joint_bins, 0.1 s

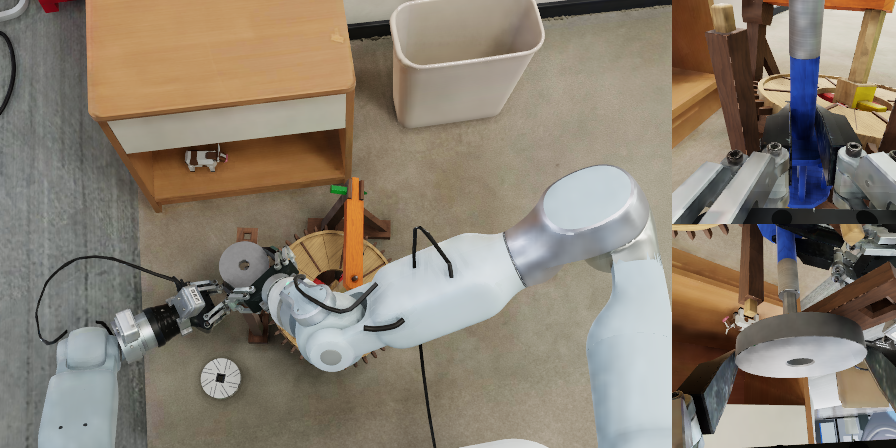R joints 13 77 -86 101 -73 0 -54, 461 147 276, 58 39 -71, -55 84 1, 80. L joints 42 -57 11 -39 -41 -38 69, 464 146 162, 31 -93 -18, -95 -31 0, 15. Camera 97 64 1443, 33 -6 -94, -18 -98 0

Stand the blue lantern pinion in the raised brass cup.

127 128 128 127 127 128 129 99 128 128 128 128 128 128 128 0
